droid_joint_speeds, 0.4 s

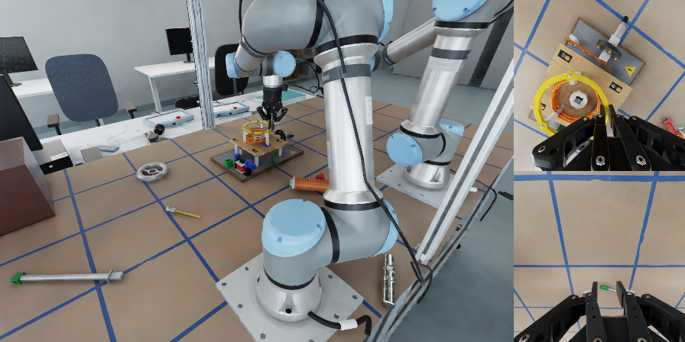R joints 77 -93 124 -127 -109 -105, 440 -425 158, 1 -34 -94, 100 3 0, 34. L joints -117 -114 -87 -68 91 29, 514 -33 158, 1 0 -100, -84 -55 -1, 10. Camera -235 641 579, 66 -52 -54, -63 -78 -1

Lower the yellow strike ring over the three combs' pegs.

[0.00, 0.00, 0.00, 0.00, 0.00, 0.00, 0.61, 0.00, 0.00, 0.00, 0.00, 0.00, 0.00, 0.72]
